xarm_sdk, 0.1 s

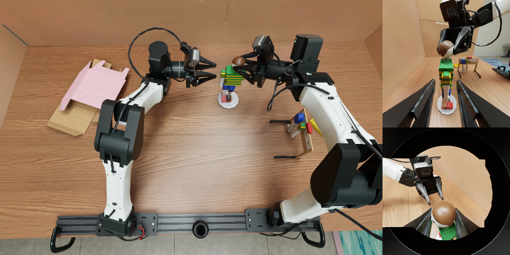R 464 -130 241, 46 83 -31, 87 -49 -1, 42. L 473 -51 197, -6 -100 0, -100 6 -1, 41. Camera 55 32 784, 35 -1 -94, -3 -100 0
right.set_servo_cartesian([464.5, -130.1, 241.4, -177.7, -71.9, 58.3])
right.set_gripper_position(376)
left.set_servo_cartesian([472.6, -51.2, 196.7, -89.8, -89.4, 176.2])
left.set_gripper_position(374)

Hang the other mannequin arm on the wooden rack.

right.set_servo_cartesian([466.2, -131.2, 239.3, -178.4, -71.5, 58.5])
right.set_gripper_position(310)
left.set_servo_cartesian([473.8, -51.1, 190.2, -227.2, -89.8, -46.4])
left.set_gripper_position(383)
